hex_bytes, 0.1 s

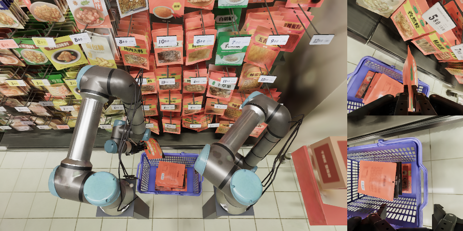R 177 1472 371, -31 95 3, 95 31 -5, 87. L -217 1321 503, 50 82 28, 75 -57 33, 9. Camera 1857, -1 87 50, 100 2 0

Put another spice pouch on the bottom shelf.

7EF7B784B8378038060168D56E882977D89172EFFD
